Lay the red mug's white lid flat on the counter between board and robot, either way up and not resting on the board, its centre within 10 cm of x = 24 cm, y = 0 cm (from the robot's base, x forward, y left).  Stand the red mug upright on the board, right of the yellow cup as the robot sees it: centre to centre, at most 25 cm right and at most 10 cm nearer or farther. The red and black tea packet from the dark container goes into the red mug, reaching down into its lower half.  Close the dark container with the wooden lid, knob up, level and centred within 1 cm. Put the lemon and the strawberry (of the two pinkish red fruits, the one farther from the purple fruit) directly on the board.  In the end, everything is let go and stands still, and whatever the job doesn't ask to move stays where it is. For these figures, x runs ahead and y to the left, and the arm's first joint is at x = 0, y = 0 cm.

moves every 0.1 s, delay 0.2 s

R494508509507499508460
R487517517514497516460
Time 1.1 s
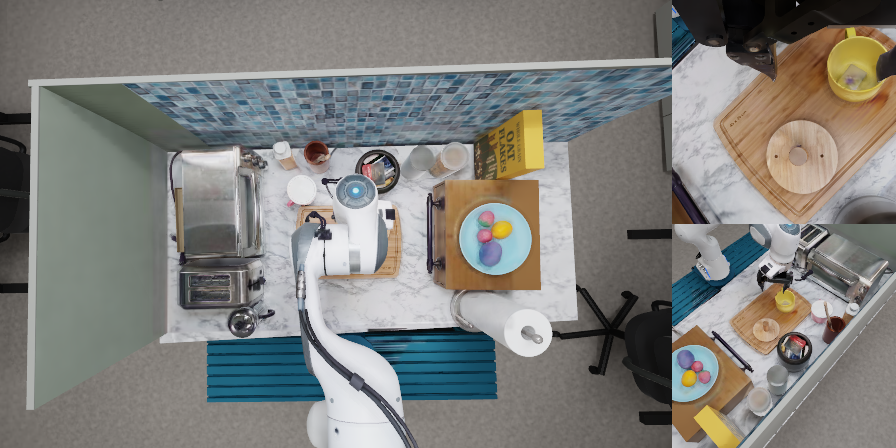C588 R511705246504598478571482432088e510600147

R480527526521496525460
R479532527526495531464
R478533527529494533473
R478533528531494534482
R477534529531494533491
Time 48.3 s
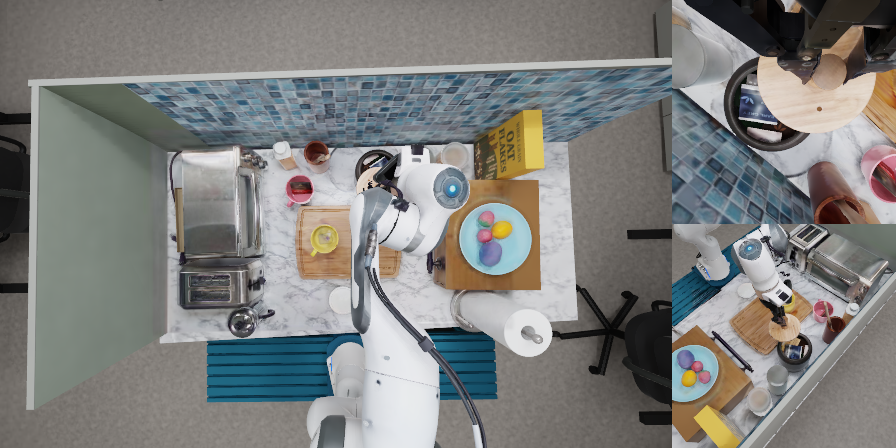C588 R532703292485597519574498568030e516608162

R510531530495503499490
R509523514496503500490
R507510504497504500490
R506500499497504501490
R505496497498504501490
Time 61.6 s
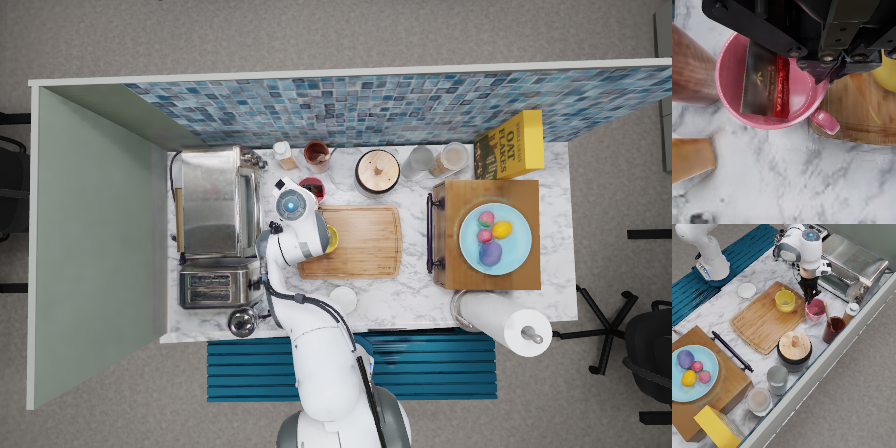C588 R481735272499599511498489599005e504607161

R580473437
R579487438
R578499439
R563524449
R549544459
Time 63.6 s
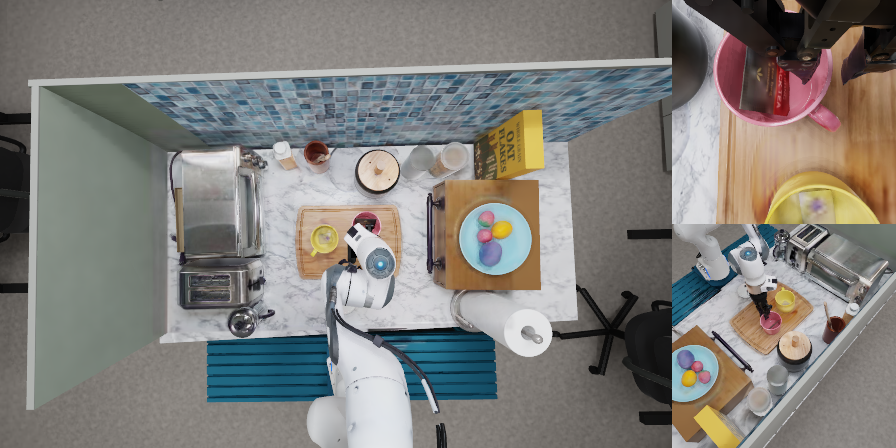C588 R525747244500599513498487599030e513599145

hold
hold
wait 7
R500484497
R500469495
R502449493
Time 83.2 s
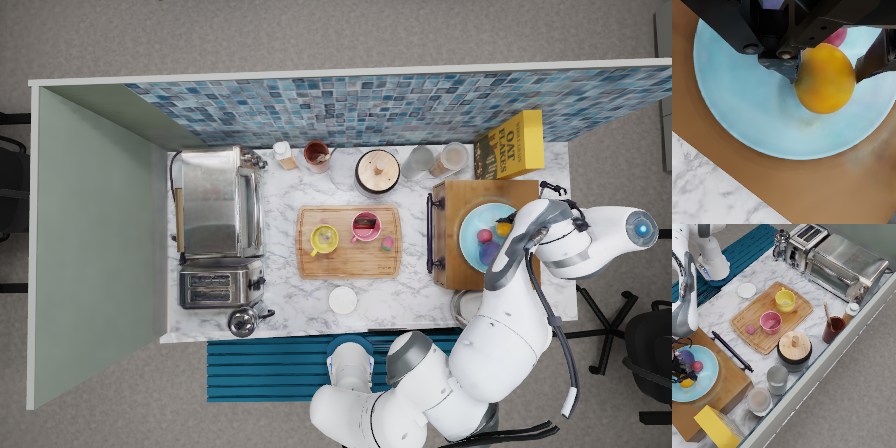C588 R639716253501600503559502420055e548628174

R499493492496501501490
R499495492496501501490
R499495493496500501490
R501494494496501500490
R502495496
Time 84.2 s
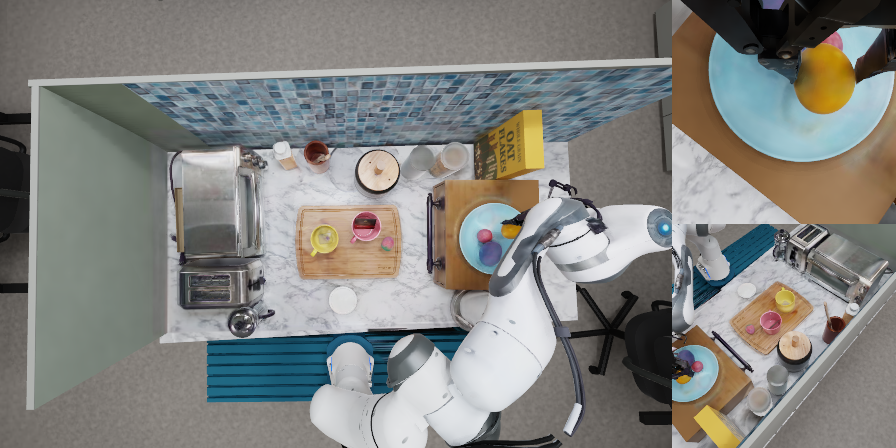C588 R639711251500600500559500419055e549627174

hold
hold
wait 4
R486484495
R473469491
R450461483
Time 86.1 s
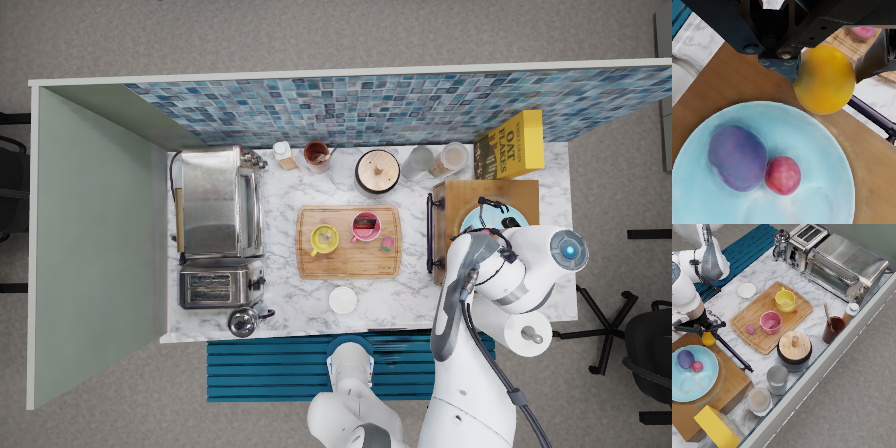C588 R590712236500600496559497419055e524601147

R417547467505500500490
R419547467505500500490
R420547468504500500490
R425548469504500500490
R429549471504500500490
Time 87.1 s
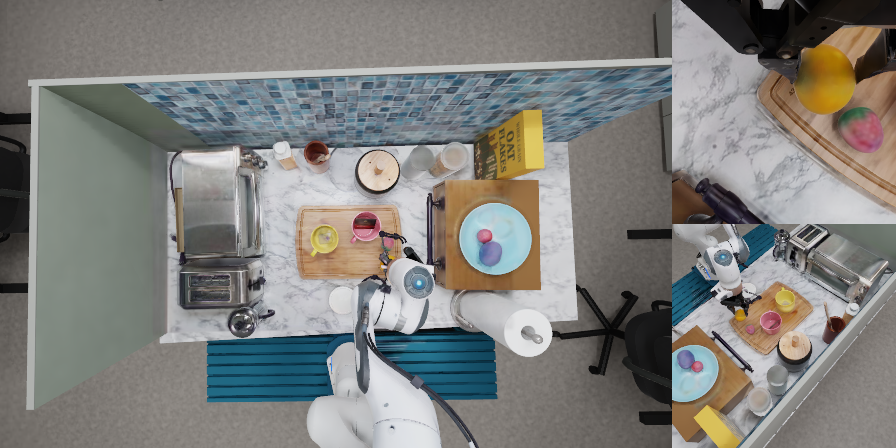C588 R544747218501600498560498420054e517597133

R496520500503502501490
R495518501503502502490
R494517500503502502490
R494513500502501502490
R495509499
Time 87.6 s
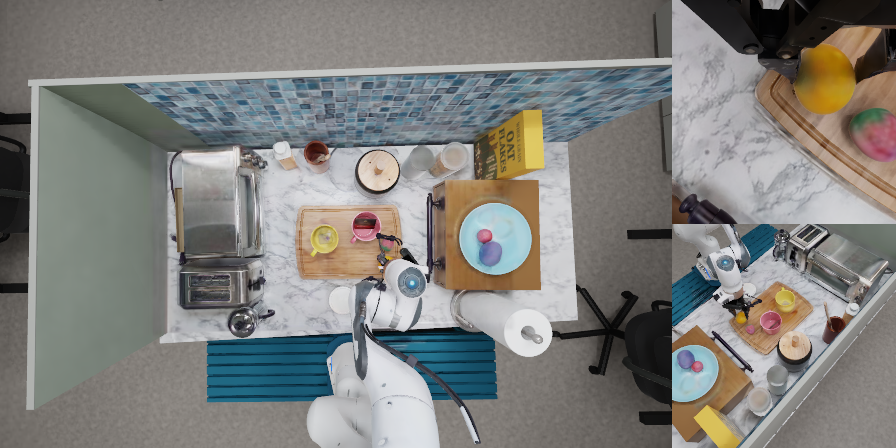C588 R544753218501600498559498420054e517598139

R495506499502501502490
R496503500503501502490
R496503501503501502518
R497503499502500501518
R498502497501499501518
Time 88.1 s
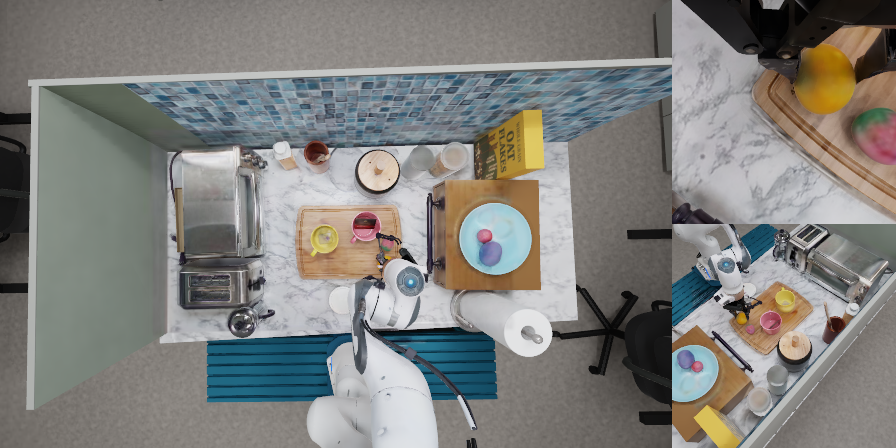C588 R543755219500600499558499419054e517599141

R499502497501499501512
hold
hold
hold
hold
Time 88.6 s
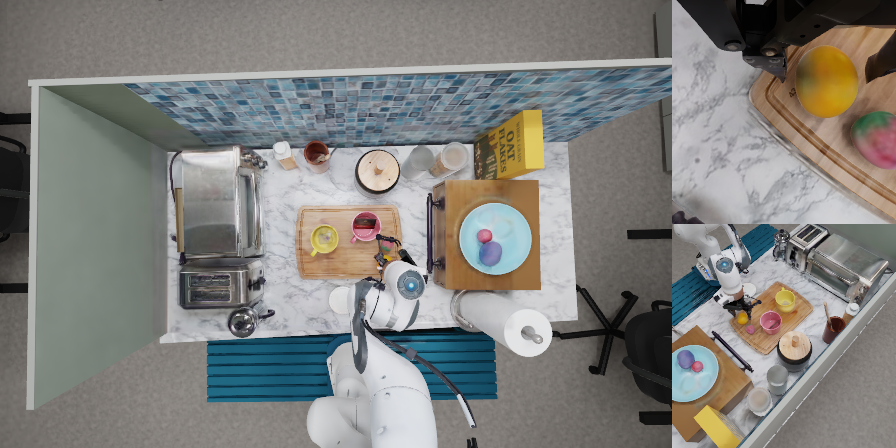C588 R543756218499600500559500419072e517598140

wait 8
R500481500
R500464500
R500438498
R501418496
R503415494
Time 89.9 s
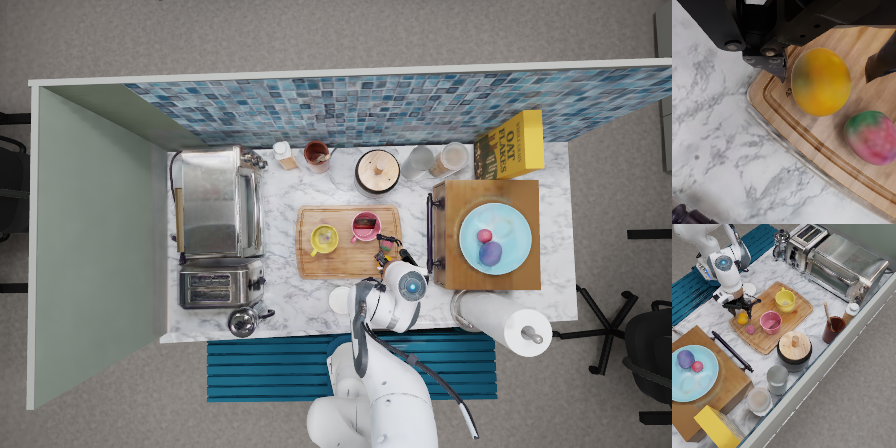C588 R542750219498600501560502420072e517598134

R505420492498502498500
R507447490497503497500
R508472490497503496500
R509492491496503496500
R510501491495503496500
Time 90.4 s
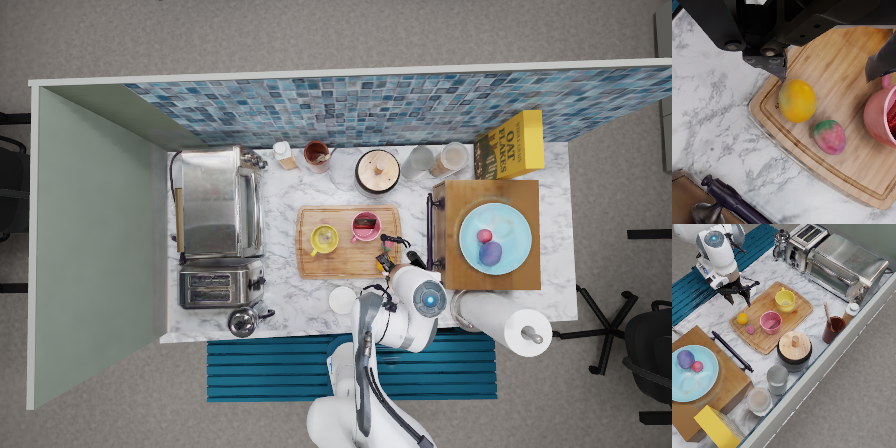C588 R540724220496600504561506421072e515597115

R510504491495503496500
R510504492495503495500
R508503494496502496500
R505502497497501498500
R503500500
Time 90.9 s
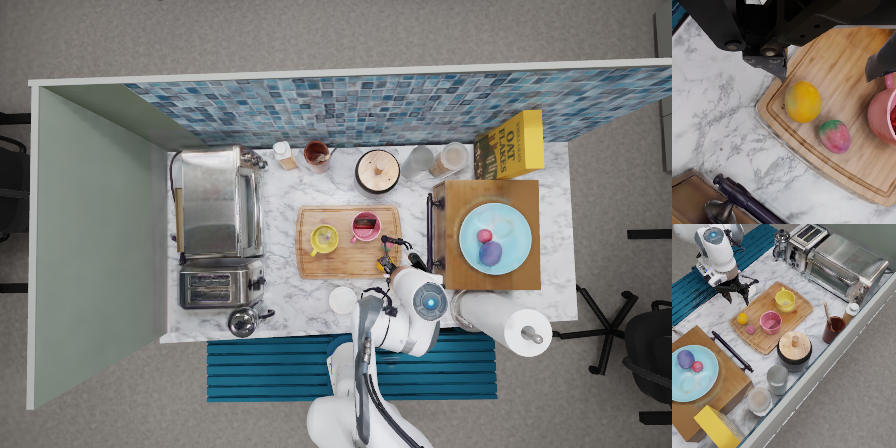C588 R542724218499600501560502420072e515597114

R503499502
R502498502
R501498502
hold
hold
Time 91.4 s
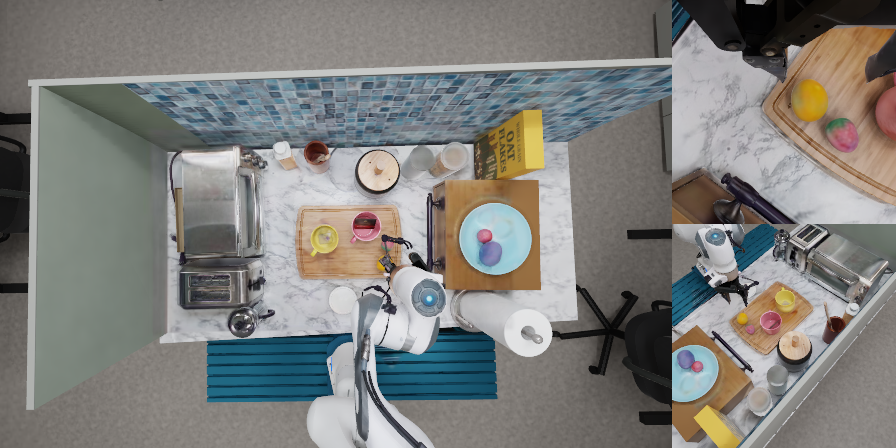C588 R543725218500600500559500419072e515597115

hold
hold
hold
hold
hold
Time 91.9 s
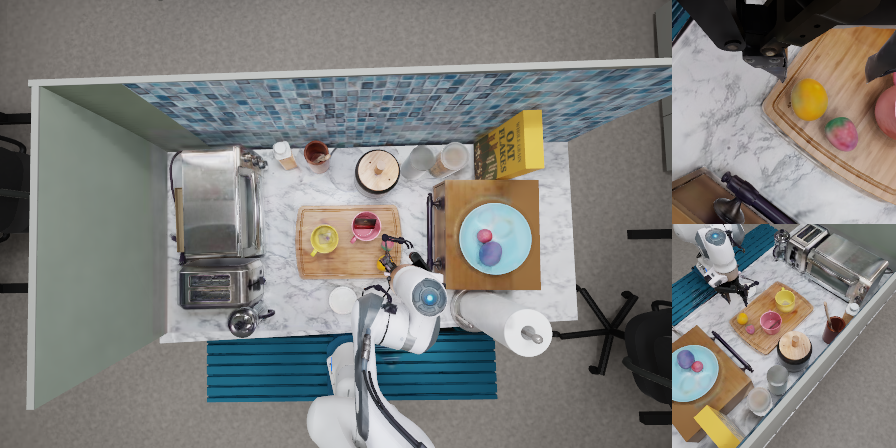C588 R543724218500600500559500419072e515597115

hold
hold
hold
hold
hold
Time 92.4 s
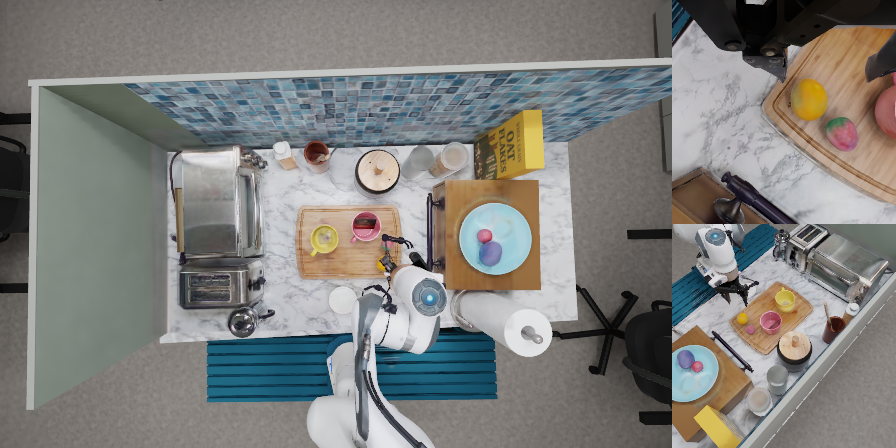C588 R543724218500600500559500419072e515597115

hold
hold
hold
hold
hold
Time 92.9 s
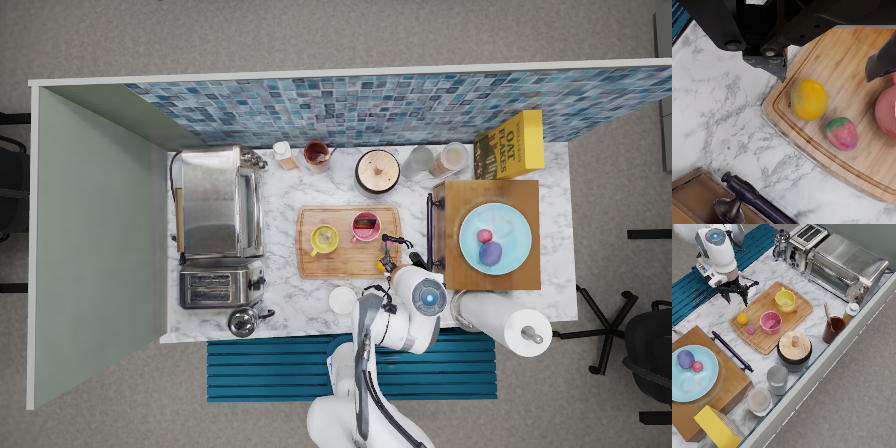C588 R543724218500600500559500419072e515596115

done
